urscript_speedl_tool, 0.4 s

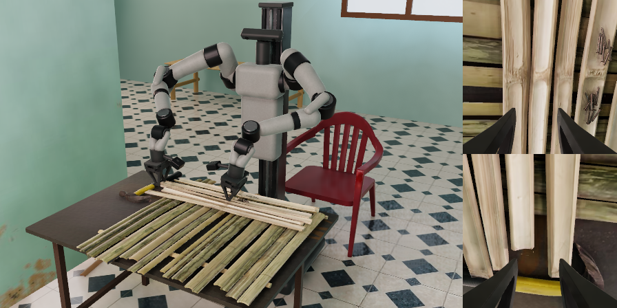R -273 758 1771, 4 100 4, -48 6 -88, 38. L 0 755 1630, -16 98 14, 46 -5 89, 38. Camera 831, 0 34 94, 100 0 0

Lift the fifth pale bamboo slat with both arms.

speedl(in_tool([-0.003, 0.020, 0.006, 0.01, 0.00, 0.00]), a=5) # right
rq_move(148) # right
speedl(in_tool([0.008, -0.020, 0.007, 0.00, 0.02, -0.01]), a=5) # left
rq_move(148) # left
